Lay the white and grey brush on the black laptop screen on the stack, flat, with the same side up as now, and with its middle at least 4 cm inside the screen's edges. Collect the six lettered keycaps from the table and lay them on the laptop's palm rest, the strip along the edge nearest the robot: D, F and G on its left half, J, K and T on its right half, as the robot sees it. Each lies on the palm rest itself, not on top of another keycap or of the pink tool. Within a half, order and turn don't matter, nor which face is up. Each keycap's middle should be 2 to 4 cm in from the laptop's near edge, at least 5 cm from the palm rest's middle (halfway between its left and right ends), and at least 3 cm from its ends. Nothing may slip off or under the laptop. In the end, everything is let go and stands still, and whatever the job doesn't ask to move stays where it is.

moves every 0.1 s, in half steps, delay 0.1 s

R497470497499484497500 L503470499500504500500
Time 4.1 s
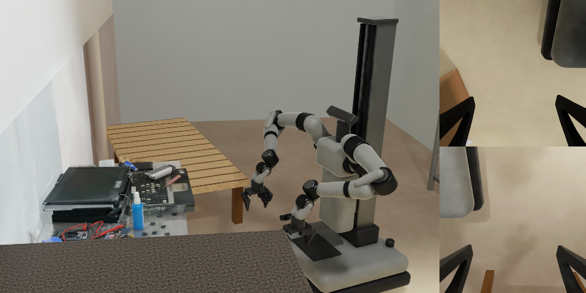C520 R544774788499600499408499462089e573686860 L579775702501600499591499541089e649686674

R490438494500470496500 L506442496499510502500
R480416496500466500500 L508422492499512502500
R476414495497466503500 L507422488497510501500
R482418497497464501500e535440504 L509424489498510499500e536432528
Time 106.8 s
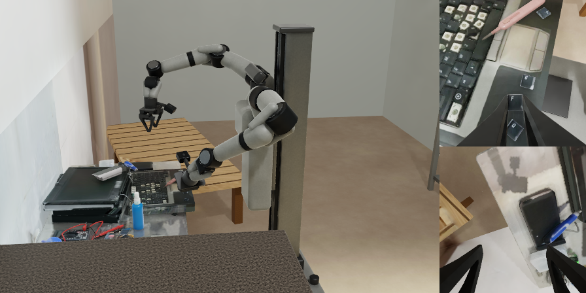C520 R428672776500600500473500404067e502595793 L467699682470572563590500543016e547612621

L502516502
L500514500
L502514502
L500510502
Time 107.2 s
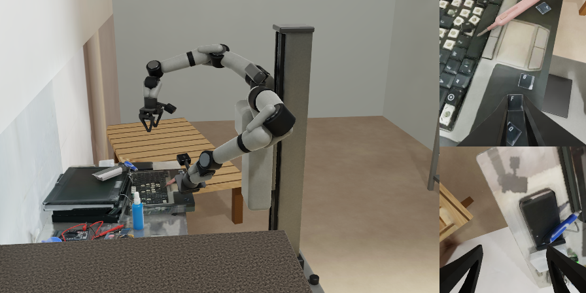C520 R428672776500600500473500404067e502595793 L468702682471572563590499543016e545613620

L500506500
hold
hold
hold
hold
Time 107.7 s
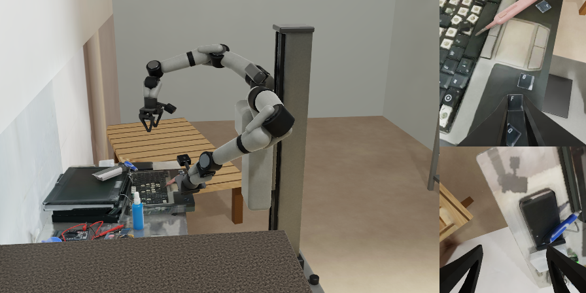C520 R428672776500600500473500404067e502595793 L468703682471572563590499543016e545613620

hold
hold
hold
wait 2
L500498500500502500514
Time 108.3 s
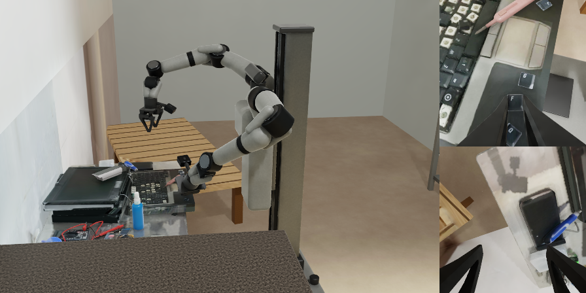C520 R428672776500600500473500404067e502595793 L468703682470572563590500543016e545613620

L500498500500502500508
hold
hold
hold
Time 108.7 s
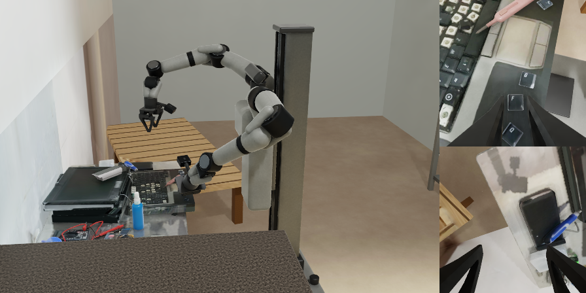C520 R428672776500600500473500404067e502595793 L467703682470572563590500543025e544613620

hold
hold
L499476504
L501454506500502500500
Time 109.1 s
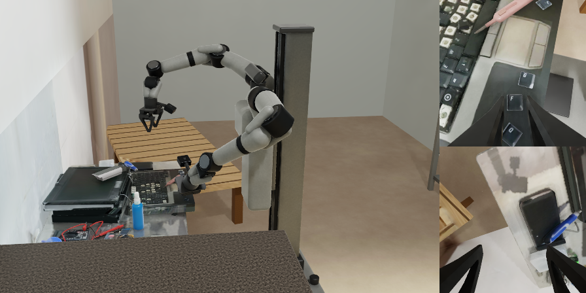C520 R428672776500600500473500404067e502595793 L468703682471572563591500542024e545613620

L500440512492514499506
L497440510484526498506
L498446514482532497511
L501452518482534497508
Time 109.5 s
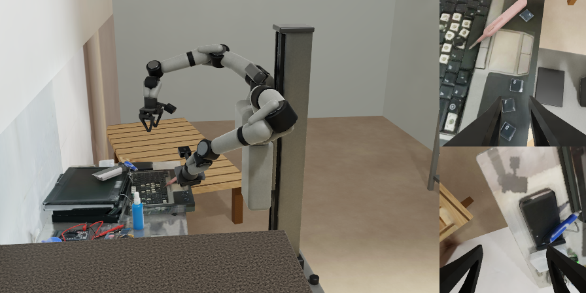C520 R428672776500600500473500404067e502595793 L469695685482577562595499530030e547610621

L501458518480534499511
L501460518480534501507
L503464521482534501511
L503466521482534501508e475470518
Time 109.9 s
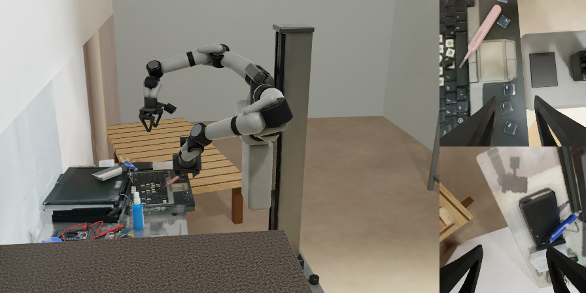C520 R428672776500600500473500404067e502595793 L471688688497584554600499507043e543607623

L501466520481534503511e475468520
L501466518481532505507
L499466520481534507511
L503466521481534505508
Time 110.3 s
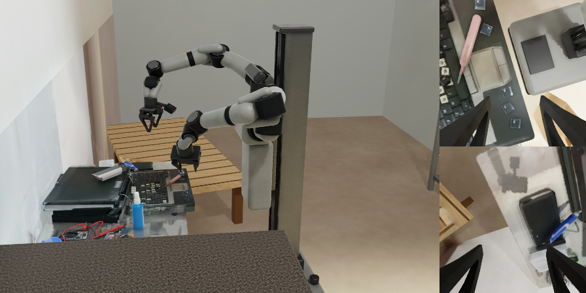C520 R428672776500600500473500404067e502595793 L472683691508591542599499484055e539603626

L502464527483534507511
L504466527482534509507
L506466527482536509511
L506462529482536509508
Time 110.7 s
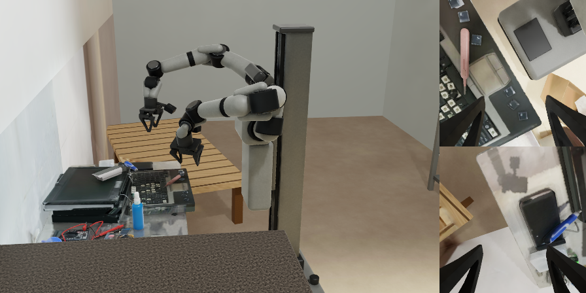C520 R428672776500600500473500404067e502595793 L473678695512595528593499462068e535599629

L505460533484534512511e489464531
L506458537484534512507e491462535
L503472523489520508505
L500486510497508504500
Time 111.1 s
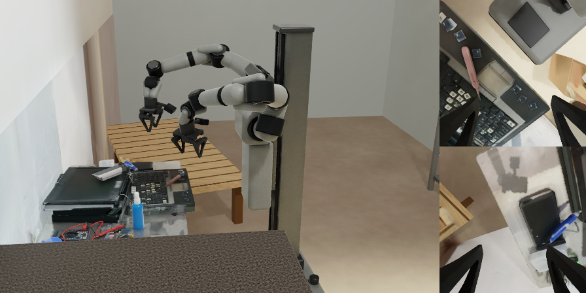C520 R428672776500600500473500404067e502595793 L474672702511598514582500442079e532594633

L498494502
L498494500
L496494499
L498494500
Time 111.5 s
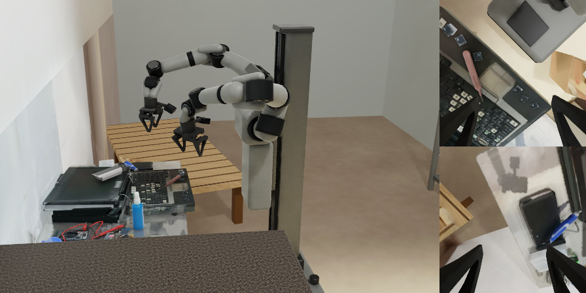C520 R428672776500600500473500404067e502595793 L475671702511598514580499440080e532594634

L498494500
L498494500
L498496500
L498496500
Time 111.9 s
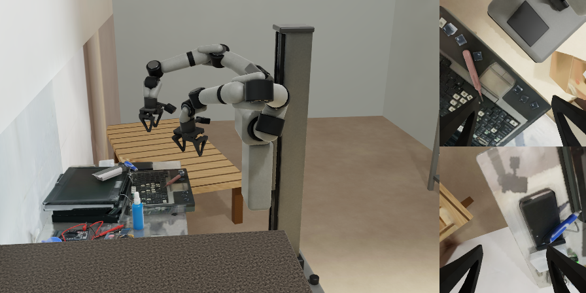C520 R428672776500600500473500404067e502595793 L475671702511598514580500440080e532594634

L500496500
hold
hold
hold
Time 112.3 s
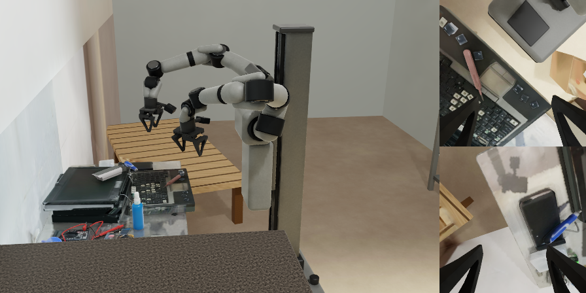C520 R428672776500600500473500404067e502595793 L475671702510598514580500440080e532594634

hold
hold
hold
hold
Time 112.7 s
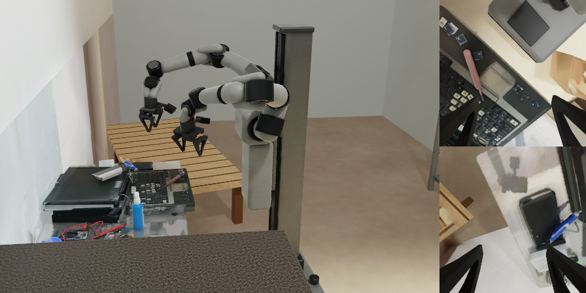C520 R428672776500600500473500404068e502595793 L475671702510598514580500440080e532594634

done
